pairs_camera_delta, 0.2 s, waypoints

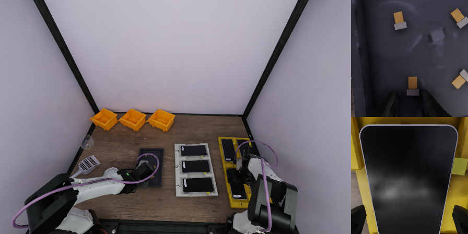R 336 347 815, 0 65 76, 100 3 -3, 88. L -183 340 829, 2 28 96, 99 12 -6, 22. Camera 859, 1 -69 -73

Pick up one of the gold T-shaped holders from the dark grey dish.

R: position x=+0 y=+0 z=+0 rotation rx=-0.1 ry=-0.1 rz=+0.1 | L: position x=+7 y=-14 z=-5 rotation rx=+1.7 ry=+2.3 rz=-1.4 grip=-1
